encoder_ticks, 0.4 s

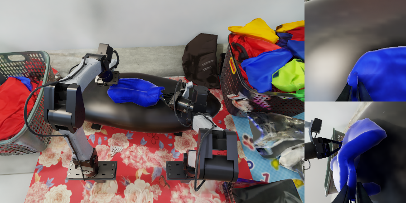R joints -5 69 20 21 -58 50, 290 -97 337, 55 80 -25, 9 -35 -93, 9. L joints -9 101 79 -50 -2 -2, 394 156 307, 33 -2 -94, -11 -99 -2, 6. Camera -190 -48 1046, 54 0 -84, 0 -100 0
1991,2836,2281,2290,1392,2620,9,1947,3194,2951,1484,2030,2022,6

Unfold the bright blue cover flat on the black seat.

1992,2831,2281,2302,1404,2623,0,1947,3195,2951,1484,2030,2022,0
